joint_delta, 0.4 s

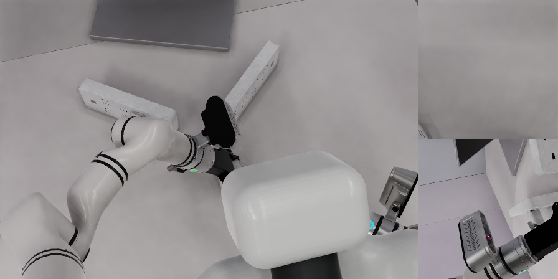R joints -44 111 -116 -97 -57 -52 154, 226 -66 198, 69 71 -15, -25 4 -97, 61. L joints -47 -115 121 55 111 55 -123, 325 -41 29, 2 -53 -85, -100 -6 1, 47. Camera -40 108 1031, 41 -10 -91, -24 -97 0

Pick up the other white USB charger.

R510497488499508518496501 L521546450566443558432487
